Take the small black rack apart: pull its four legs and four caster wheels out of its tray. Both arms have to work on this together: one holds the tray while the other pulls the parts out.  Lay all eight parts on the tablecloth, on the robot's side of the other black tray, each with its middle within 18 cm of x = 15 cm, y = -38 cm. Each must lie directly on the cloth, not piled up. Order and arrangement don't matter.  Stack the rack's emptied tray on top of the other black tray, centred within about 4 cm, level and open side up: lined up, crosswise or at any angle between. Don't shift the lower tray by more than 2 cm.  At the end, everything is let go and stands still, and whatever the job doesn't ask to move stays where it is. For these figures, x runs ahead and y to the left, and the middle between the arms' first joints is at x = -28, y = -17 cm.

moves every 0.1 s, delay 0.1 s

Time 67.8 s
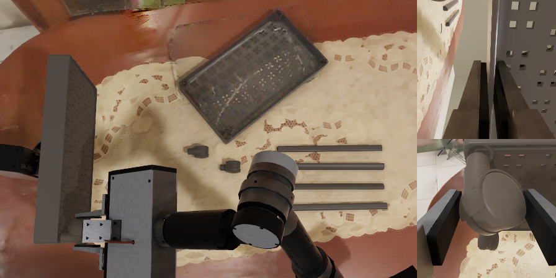C577 R457655249423564498499501600035e562673216 L449690276599499490499400499003e354674199

R504500500
R504501500
R504500500e508499504
R502500500e507499506
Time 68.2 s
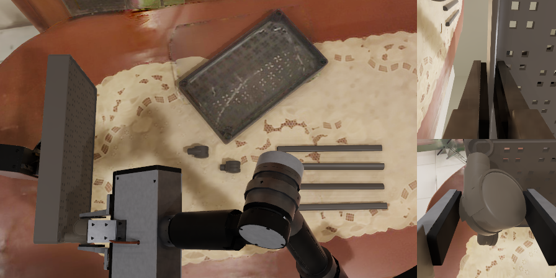C577 R458655249423564498499501600036e564673217 L449690276599499490499400499003e354674199

R504496501
R506491501
R504494501
R501498501
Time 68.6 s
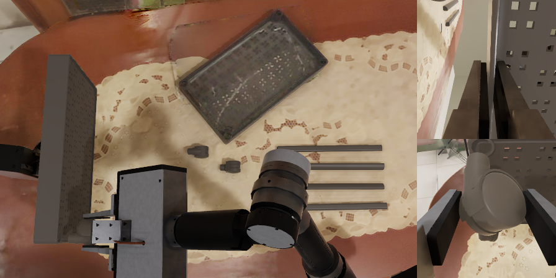C577 R460654249423564498498501600035e565673219 L449690276599499490499400499003e354674199

hold
hold
R504507505e503502497
R515526517500501497490e512506491
R530550531500502494490e521510484
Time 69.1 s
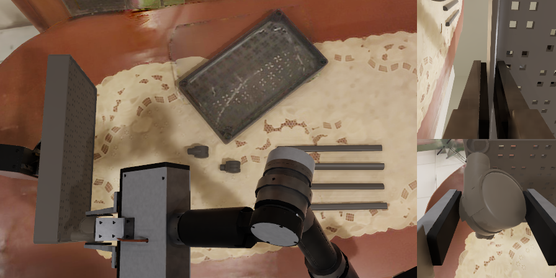C577 R463657252424565499499500600035e569674217 L449690276599499490499400499003e354674199

R545571538500502491490e530513477
R558585536499501489490e534513472
R566589529499500489490e536512469
R567583518499500490490e534510470
